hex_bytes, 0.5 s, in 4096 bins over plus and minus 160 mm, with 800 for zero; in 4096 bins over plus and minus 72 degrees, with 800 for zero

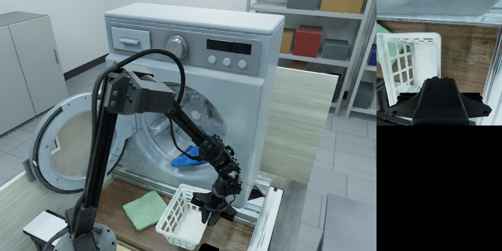R 44 522 452, -21 97 9, 91 23 -35, 7. Camera 613, 0 53 85, 100 0 0

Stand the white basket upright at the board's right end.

80BA2680A81880B830FFF
